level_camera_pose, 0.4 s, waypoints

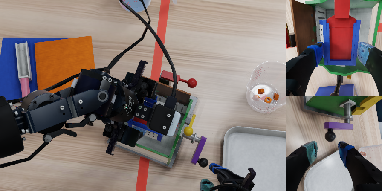R 123 853 141, -33 54 78, 35 -70 63, 30. L 6 806 240, 40 91 10, -35 25 -90, 49. Camera 913, 0 94 33, 100 0 0
R531713285467554578535430563030 L502701310540591510465525410049

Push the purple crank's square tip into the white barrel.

L502704310538592510464524410030
